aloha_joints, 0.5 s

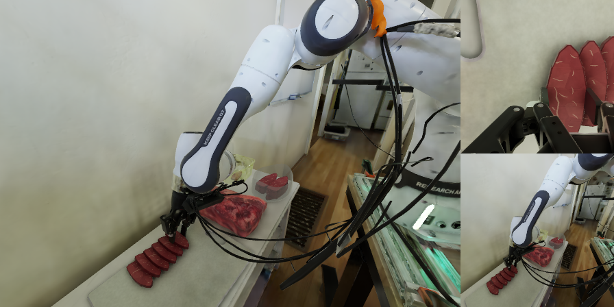R joints 4 58 13 -99 12 164 17, 636 210 28, 9 27 -96, 29 91 28, 42. Camera 322 562 523, 33 -85 -41, -93 -36 1
[0.062, 1.007, 0.224, -1.724, 0.202, 2.854, 0.303, 0.47]

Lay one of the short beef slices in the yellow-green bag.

[0.165, 0.702, 0.059, -1.865, 0.097, 2.617, 0.450, 0.31]
